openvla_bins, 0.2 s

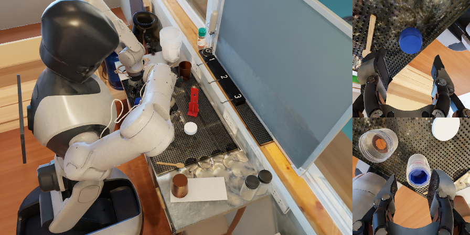R -34 -22 1191, 10 47 88, 85 42 -31, 50. L -187 -113 1358, 0 62 79, -51 68 -53, 66. Camera 1082, 0 -62 -78

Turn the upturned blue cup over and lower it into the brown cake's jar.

128 128 128 128 128 128 104 128 129 129 128 128 129 143
